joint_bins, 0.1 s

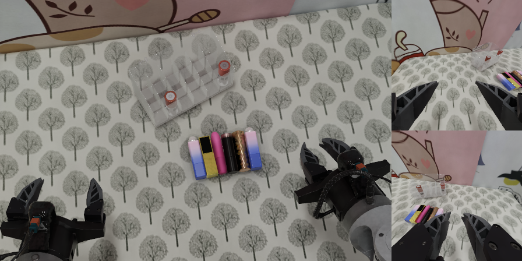R joints -121 -61 102 -136 34 43 -5, 399 -243 126, 85 15 -50, 17 -98 0, 29. L joints 114 -61 -81 -138 -33 43 22, 400 166 126, 85 -15 -50, -17 -98 0, 78. Camera 150 -5 952, 35 -5 -93, -15 -99 0

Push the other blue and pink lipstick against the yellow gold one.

done
